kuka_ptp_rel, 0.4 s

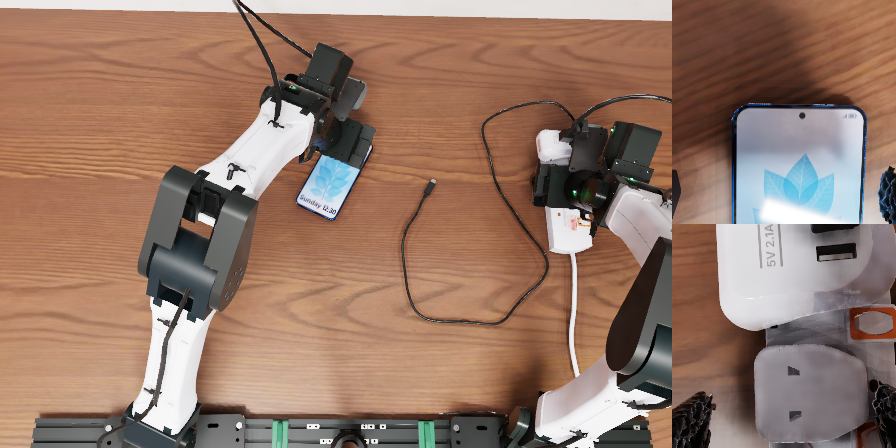R joints -17 106 58 -13 -10 -14, 409 -348 38, 51 2 -86, -2 -100 -4, 72. L joints -25 131 102 -39 9 0, 472 17 39, 27 -28 -92, -44 -89 14, 89. Camera 29 37 898, 33 -2 -94, 1 -100 2

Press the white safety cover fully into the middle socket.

R: PTP_REL {A1 -0.40, A2 -2.04, A3 -2.64, A4 0.17, A5 -0.18, A6 -0.35}
R: GRIP(72.4)
L: GRIP(89.7)
